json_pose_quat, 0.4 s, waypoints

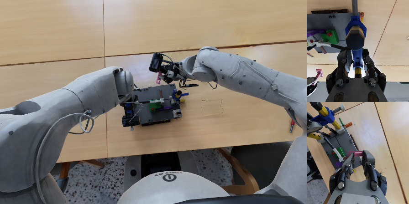R 508 -28 218, 22 58 -79, 93 -36 0, 23. L 394 135 180, -7 0 -100, -7 100 1, 28. Camera 238 32 909, 20 -2 -98, -9 -100 0
{"right": {"position": [0.508, -0.028, 0.218], "rotation": [0.185, -0.780, -0.534, -0.269], "gripper": 0.023}, "left": {"position": [0.394, 0.135, 0.180], "rotation": [0.035, 0.033, -0.999, -0.002], "gripper": 0.028}}

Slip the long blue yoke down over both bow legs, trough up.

{"right": {"gripper": 0.000}, "left": {"position": [0.394, 0.135, 0.172], "gripper": 0.000}}
